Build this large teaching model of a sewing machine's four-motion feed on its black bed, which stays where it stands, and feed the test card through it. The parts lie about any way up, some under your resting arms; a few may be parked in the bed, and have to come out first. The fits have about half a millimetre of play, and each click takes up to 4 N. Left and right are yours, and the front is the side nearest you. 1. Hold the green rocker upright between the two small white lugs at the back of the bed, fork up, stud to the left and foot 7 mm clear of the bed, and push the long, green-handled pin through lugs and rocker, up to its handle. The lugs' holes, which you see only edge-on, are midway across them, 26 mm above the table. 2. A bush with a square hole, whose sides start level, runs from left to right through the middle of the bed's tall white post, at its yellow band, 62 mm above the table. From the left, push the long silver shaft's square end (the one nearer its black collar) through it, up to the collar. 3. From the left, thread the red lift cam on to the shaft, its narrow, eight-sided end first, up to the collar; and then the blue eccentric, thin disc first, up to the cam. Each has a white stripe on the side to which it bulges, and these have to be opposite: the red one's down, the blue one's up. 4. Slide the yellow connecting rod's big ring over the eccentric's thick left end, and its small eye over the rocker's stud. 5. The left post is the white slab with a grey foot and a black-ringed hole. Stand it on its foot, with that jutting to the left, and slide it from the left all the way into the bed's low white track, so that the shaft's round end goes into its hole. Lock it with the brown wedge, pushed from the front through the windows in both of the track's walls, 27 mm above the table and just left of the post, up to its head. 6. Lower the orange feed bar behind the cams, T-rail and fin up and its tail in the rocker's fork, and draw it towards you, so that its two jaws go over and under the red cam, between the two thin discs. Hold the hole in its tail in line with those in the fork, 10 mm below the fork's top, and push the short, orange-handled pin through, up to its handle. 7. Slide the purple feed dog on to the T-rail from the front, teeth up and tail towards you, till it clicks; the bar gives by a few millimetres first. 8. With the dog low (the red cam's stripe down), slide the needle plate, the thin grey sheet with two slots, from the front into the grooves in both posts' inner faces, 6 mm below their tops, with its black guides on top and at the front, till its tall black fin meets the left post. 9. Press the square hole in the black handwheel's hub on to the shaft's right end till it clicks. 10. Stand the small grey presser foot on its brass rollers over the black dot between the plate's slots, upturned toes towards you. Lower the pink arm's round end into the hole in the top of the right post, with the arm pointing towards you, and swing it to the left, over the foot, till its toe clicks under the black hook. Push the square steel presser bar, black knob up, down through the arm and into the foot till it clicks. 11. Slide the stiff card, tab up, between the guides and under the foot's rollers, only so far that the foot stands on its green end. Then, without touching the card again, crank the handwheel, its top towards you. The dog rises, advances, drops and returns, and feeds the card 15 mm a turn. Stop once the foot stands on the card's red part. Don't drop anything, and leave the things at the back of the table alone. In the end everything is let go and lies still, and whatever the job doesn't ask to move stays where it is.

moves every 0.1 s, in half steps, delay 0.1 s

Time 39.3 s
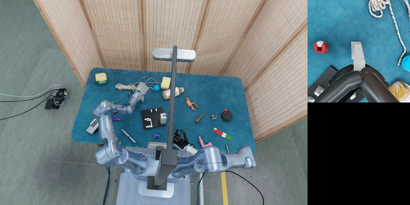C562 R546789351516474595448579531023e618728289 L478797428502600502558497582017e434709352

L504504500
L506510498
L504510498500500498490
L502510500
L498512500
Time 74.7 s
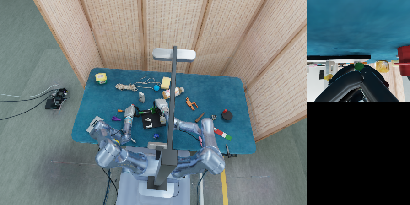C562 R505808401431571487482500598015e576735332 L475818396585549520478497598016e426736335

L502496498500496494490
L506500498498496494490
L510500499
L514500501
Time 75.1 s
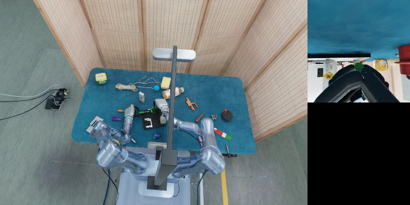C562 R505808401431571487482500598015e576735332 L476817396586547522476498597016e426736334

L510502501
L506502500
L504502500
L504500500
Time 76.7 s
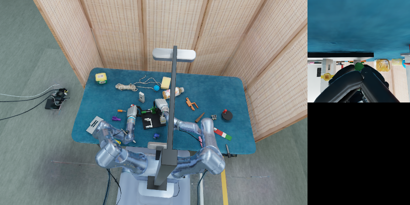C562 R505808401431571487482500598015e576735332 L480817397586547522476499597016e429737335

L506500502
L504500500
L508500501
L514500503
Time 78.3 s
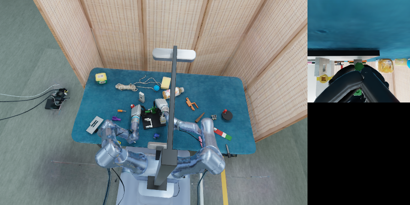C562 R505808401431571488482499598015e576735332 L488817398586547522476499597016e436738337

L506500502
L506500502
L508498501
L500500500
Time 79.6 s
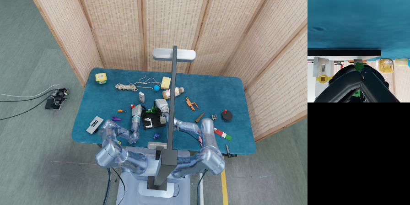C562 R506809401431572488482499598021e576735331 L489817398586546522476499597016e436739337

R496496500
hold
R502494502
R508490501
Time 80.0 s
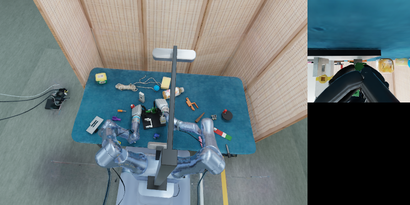C562 R505808401431571488482499598021e576735332 L489817398586546522476499597016e436738337

R520482504
R529476506
R533474508
R533474506
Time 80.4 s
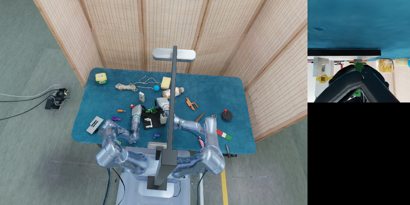C562 R508804402431571488481499598021e580732332 L489817398586546522476499597016e436738337

R526482504
R518488503
R508496501
R504500502
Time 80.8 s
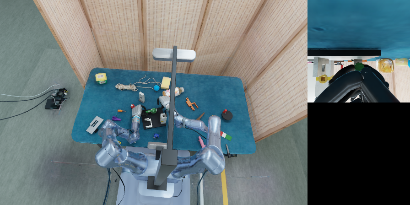C562 R512800402431571488481499598021e584729333 L489817398586546522476499597016e436738337

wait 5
L504498500
L508498501500500502490
L508498501
L508498501
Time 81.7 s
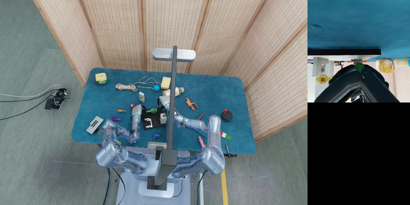C562 R513800402431571488482499598021e584729333 L489817398585547522476499597016e437738337

L508498501
L508498501
L508498501
L506498502
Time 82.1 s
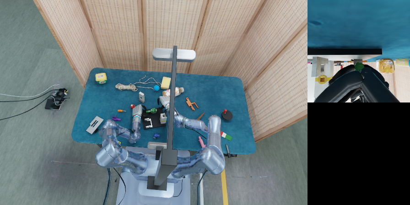C562 R513800402431571488482499598021e584729333 L490817398585547522476499597016e438739337

L506498502
L504498502
L504498502
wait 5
L502498500500500500515
L502498500500500500515
L502498500500500498509
L500504498
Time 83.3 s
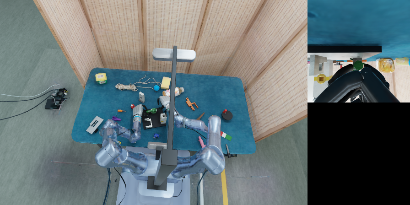C562 R513800402431571488482499598021e584729333 L491817399586547522475498597020e438739338

L500504498
hold
L494498496
L488496495
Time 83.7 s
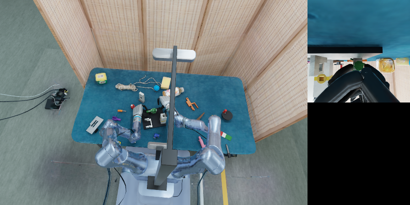C562 R513800402431571488482499598022e584729333 L491817399586546522476499597020e437738338

L476488496
L469482494
L465480495
L465480493
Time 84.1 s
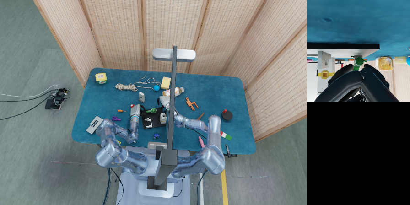C562 R513800402431571488482499598022e584729333 L486814397586547522476499597020e433736338

L473486494
L482490497
L494496498
hold
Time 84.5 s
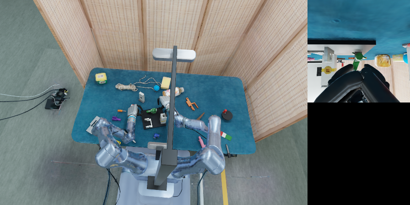C562 R513800402431571488482499598022e584729333 L481812396586547522476499597021e428733338

hold
hold
L485498485500516504500
L470498468500530506500
L449496456501544510500
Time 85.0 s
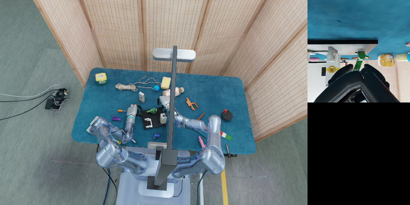C562 R513800402431571488482499598022e584729333 L478811393587548513486498599021e424729338

L444496444501554514500
L435496439501558516500
L435498437501562516500
L431500437503562518500
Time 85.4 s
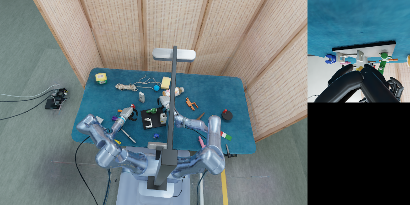C562 R513800402431571488482499598022e584729333 L469810382583553483521498598021e414719338

L433500435503562518500
L437500437503560516500
L441500440503558514500
L454506445503552512500
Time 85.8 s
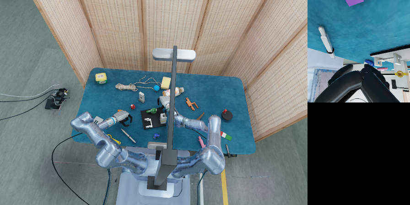C562 R513800402431571488482499598022e584729333 L456810369563561451560501580021e411713338

L462514451503544510500
L483522457500530506500
L493530464500518504500
L504526476500508502500
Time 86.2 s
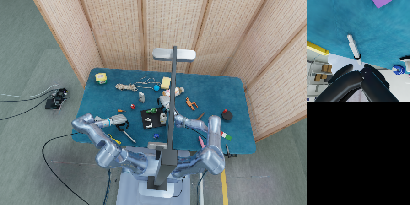C562 R513800402431571488482499598022e584729333 L450813359544565438579505561021e412716337

L507520485
L506510496
L502504500
hold
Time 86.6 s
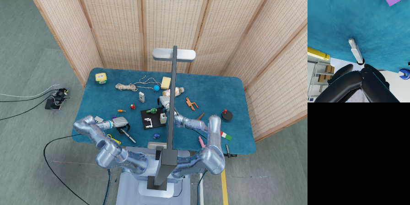C562 R513800402431571488482499598022e584729333 L450816356542565436581506559021e412719336

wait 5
L504504500
L506508496
L506506494
L505506492
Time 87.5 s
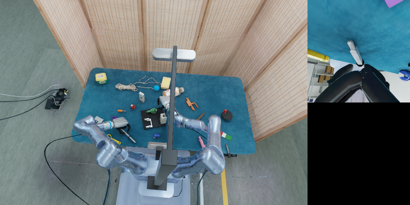C562 R513800402431571488482499598022e584729333 L451817356542565437581505559021e413720336

L505508492
L505508492
L507508491
L507508491
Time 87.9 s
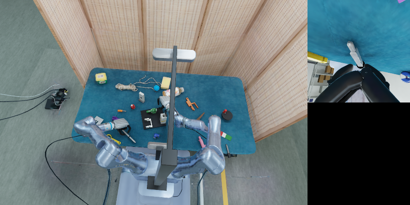C562 R513800402431571488482499598022e584729333 L452819354542565437581505559021e413721336

L507508491
L506508494
L505508492
L506508494
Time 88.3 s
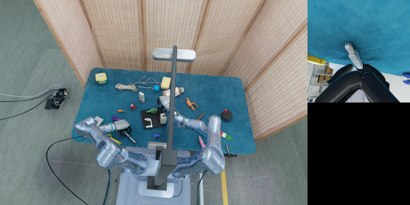C562 R513800402431571488482499598022e584729333 L453821353542565437581505559021e413722335

L506506494
L506506494
L504504496
L504502498
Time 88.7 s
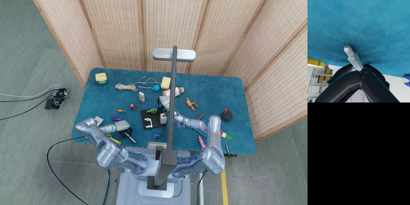C562 R513800402431571488482499598022e584729333 L454822351542565437581505559021e413723335

L502500498500500500477
L502500498500500498477
L500500500500500498493
L500500500500500500494
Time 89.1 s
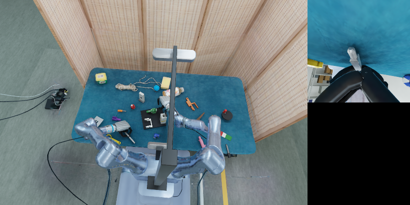C562 R513800402431571488482499598022e584729333 L454822351542565437581505559010e413724334

L500500498500502500494
hold
hold
L502500496
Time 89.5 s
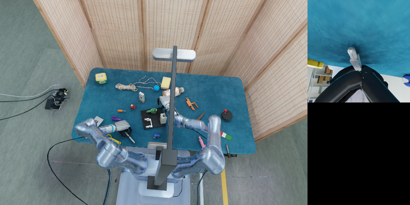C562 R513800402431571488482499598022e585729333 L454822352542565437581505559010e413724334

hold
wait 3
R520484504500500494500 L502476502500498500494
R539468509499498490500 L504450504500496500494
R565452511501498486500 L532444530504470502494
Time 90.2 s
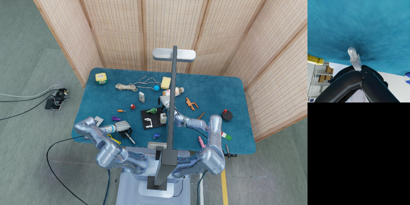C562 R517797403434574487481500598022e588725333 L455818350542565436581505559010e412719336

R579446506503498484500 L560450552506446504494
R594448499507500489500e572462472 L578462552504434500494
R601454488510502493500e584482448 L578476556504430500494
R605462480512504497500 L580488550502430498494
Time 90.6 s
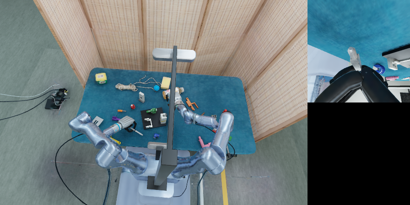C562 R532787403440579489479498598022e599717330 L467811360558571460556502583010e410713337

R602462474516504501500 L584492550504434496494
R604472464516506505500 L580494544502440496494
R603476458519508507500 L575496536502448496494
R597484451519508509500e549548346 L564498527502462498494
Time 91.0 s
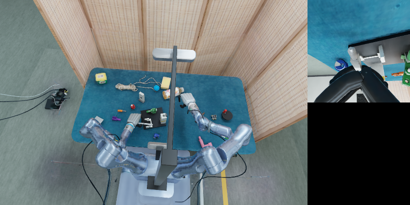C562 R553780397438579500483487598022e614717311 L483809371569572491515498599010e418728335

R588490447521508510500e521562330 L556500520502472498494
R570498449519510515500 L537500513500486498494
R559502451517508511500 L526502504
R545504458513506509500 L508502503
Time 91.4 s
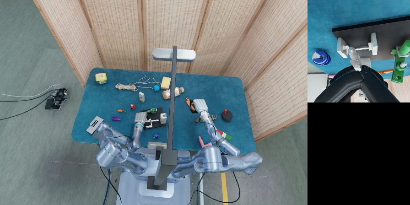C562 R569778387432572515491472596022e617729280 L493808375571571503499496600010e430739334

R539506465511506507500 L504502500
R526504476506504506500
R519506483504502504500
R507500491
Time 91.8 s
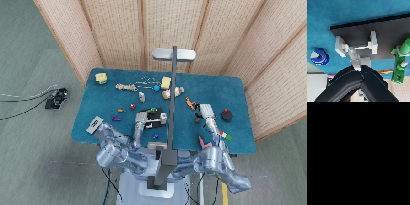C562 R577779381429567522496465593022e602742261 L494808375571571503499496600010e431739334

Re494502494
Re512492501
R496498502
hold
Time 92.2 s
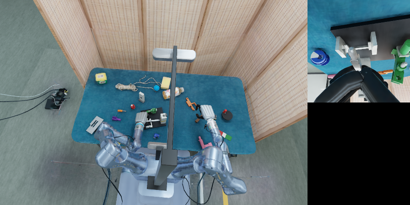C562 R577779380428566523496464593022e598744259 L494809375570571503499497600010e431739334

hold
hold
hold
L500500500498498500494
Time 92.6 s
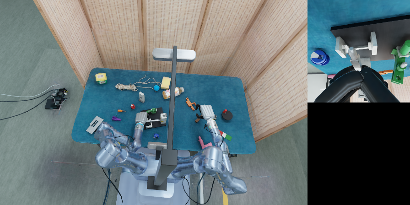C562 R577779380428566522496464593022e598744259 L494809375570571503499497600010e431739334

L500500500494494498494
L502500498492494497494
L502500498492494497494
L502500500492494497494
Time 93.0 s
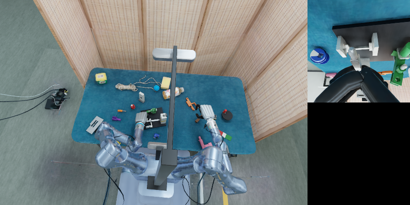C562 R577779380428566523496464593022e598744259 L494809375571570502496501600010e431739334

L500498500494494498494
L500498500494494498494
L500500500492494497494
L506500500494496496494
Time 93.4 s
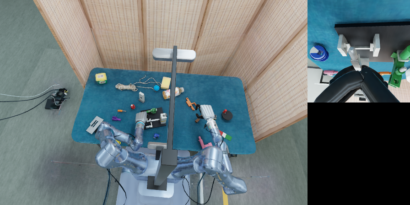C562 R577779380428566523496464593022e598744259 L494809375572569502491506599010e431739335

L508498501e513494513
L510500501e515494513
L504502502
L502500500
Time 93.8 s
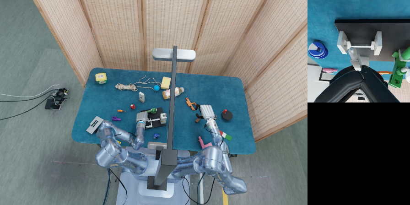C562 R577779380428566523496464593022e598744259 L495809375573568502490508599010e433738336

L504500500
L506500500
L504500502
L504500502
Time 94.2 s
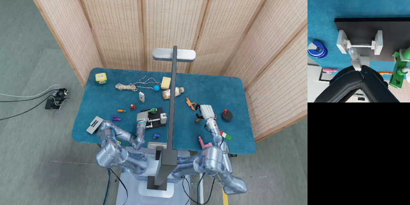C562 R577779380428566523496464593022e598744259 L496809375573568502490508599010e434738336

L504500502
L506500500e511494511
L506500502e513492511
L506498502
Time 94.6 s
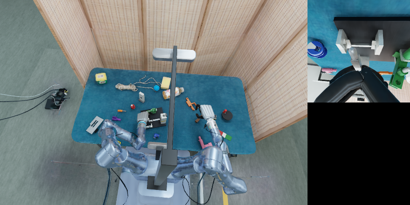C562 R577779380428566523496464593022e598744259 L497809375573569502490508599010e435738337

L506498502
L506498502
L508498501
L508498501
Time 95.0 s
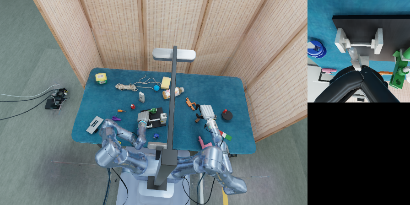C562 R577779380428566523496464593022e598744259 L498809375573569502490508599010e437737338

L508498501
L508498501e513494509
L508498501e513492511
L506498502
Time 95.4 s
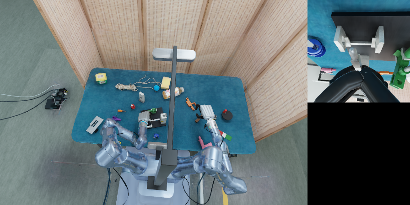C562 R577779380428566523496464593022e598744259 L499809376573569502490508599010e438737339

L508498501
L506500502
L504498500
hold
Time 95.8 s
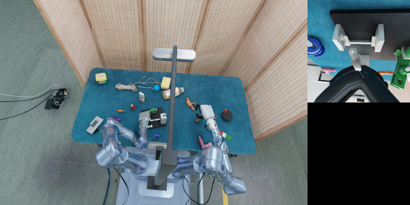C562 R577779380428566523496464593022e598744259 L500809376573569502490508599010e439737339

hold
L508498501
L514500501504500500494
L514500501
L514498501
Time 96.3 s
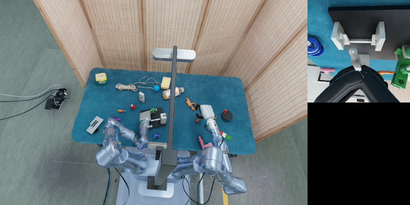C562 R577779380428566523496464593022e598744259 L501809376573569503490507599010e441738339

L516498503
L516498501
L516498501e521492510
L518500503e523490512
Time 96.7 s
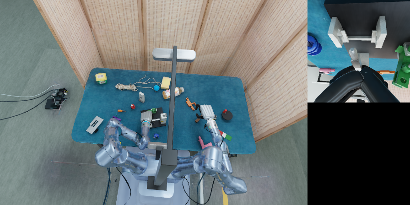C562 R577779380428566523496464593022e598744259 L503809376572569503490506599010e443738339

L516498503
L516498501
L516498501
L518498501
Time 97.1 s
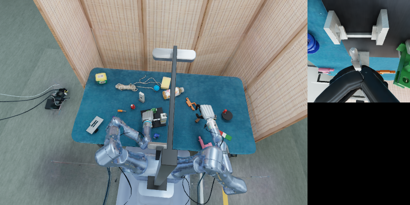C562 R577779380428566523496464593022e598744259 L506809377572569503490506599010e446737341

L518498503e521492508
L520498502e523490510
L516498501
L518498501
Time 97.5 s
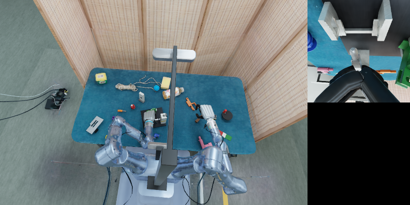C562 R577779380428566523496464593022e598744259 L508809378572569503490506599010e450736342

L520498502
L514498501
L510498499e515488509
L510498499e517486511
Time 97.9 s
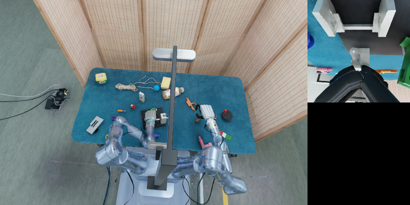C562 R577779380428566523496464593022e598744259 L511809378572569503489506599010e452736342

L510498501
L510498499
L508498499
L506498500
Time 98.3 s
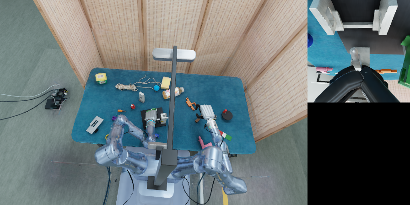C562 R577779380428566523496464593022e598744259 L511809378572569503490506599010e454734343

L506498500e509490507
L506498500e509490507
L504498500
L504498500
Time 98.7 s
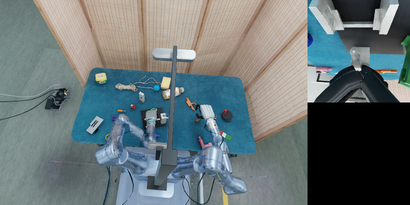C562 R577779380428566523496464593022e598744259 L512809378572569503489506599010e455734344

L504498500
hold
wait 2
L500500500
hold
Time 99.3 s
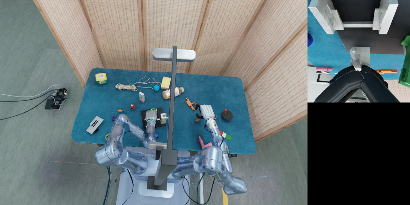C562 R577779380428566523496464593022e598744259 L512809378572569503490506599010e455734344

hold
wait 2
L500500500500500500514
L500500500500500500514
L500500500500500500509
